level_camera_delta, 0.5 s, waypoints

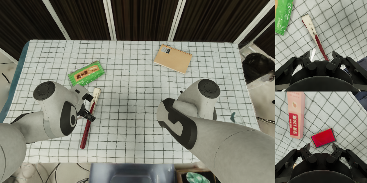R 203 755 203, -5 100 6, -81 -1 -58, 85. L -250 763 185, 9 100 2, 83 -6 -56, 85. Camera 834, 1 93 37, 100 -1 0

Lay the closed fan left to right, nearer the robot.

R572500481495510498500 L497501488498474505500
